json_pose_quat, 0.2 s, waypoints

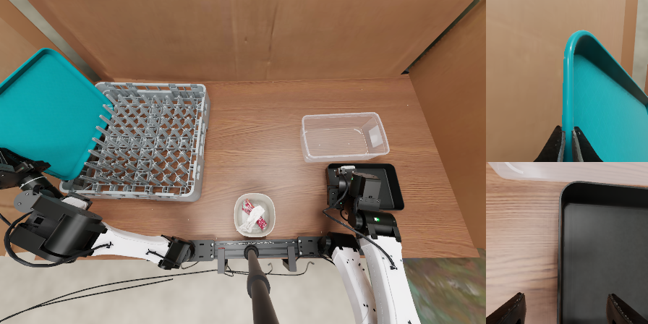R 195 -295 105, 50 -16 -85, -2 -98 17, 53. L 289 710 295, 71 56 42, 59 -80 7, 7. Camera 70 36 790, 33 0 -95, -2 -100 -1
{"right": {"position": [0.195, -0.295, 0.105], "rotation": [0.086, 0.963, 0.010, 0.257], "gripper": 0.053}, "left": {"position": [0.289, 0.710, 0.295], "rotation": [0.245, -0.503, -0.196, -0.806], "gripper": 0.007}}

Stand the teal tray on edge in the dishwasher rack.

{"right": {"gripper": 0.052}, "left": {"position": [0.283, 0.697, 0.253], "rotation": [0.199, -0.561, -0.210, -0.776], "gripper": 0.000}}
